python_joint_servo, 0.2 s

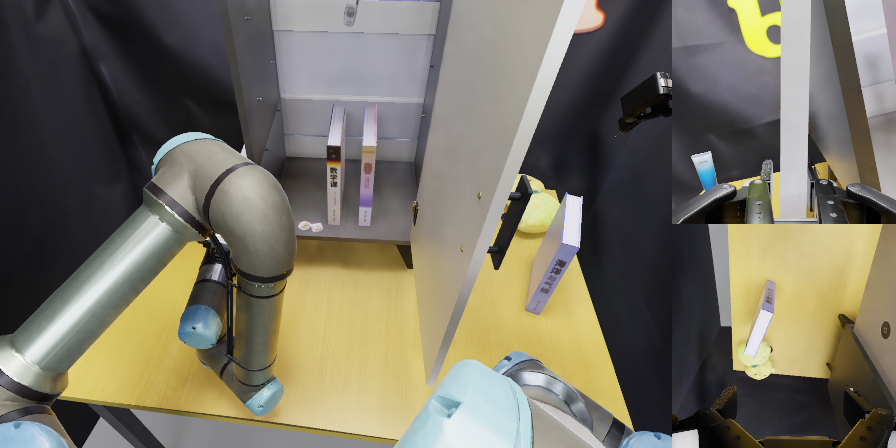R joints 46 -127 110 -96 -71 -40, 377 -417 580, 49 -1 -87, 0 100 -1, 87. L joints 48 -20 124 -280 -50 -168, 588 245 179, 100 -4 -5, -5 -97 -25, 28. Camera -116 -4 908, 69 1 -73, 2 -100 0
right.servo_j([0.798, -2.215, 1.922, -1.675, -1.234, -0.695])
right.gripper.move(0.087)
left.servo_j([0.846, -0.353, 2.166, -4.888, -0.878, -2.926])
left.gripper.move(0.028)

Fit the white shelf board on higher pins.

left.servo_j([0.858, -0.361, 2.151, -4.869, -0.891, -2.924])
left.gripper.move(0.029)
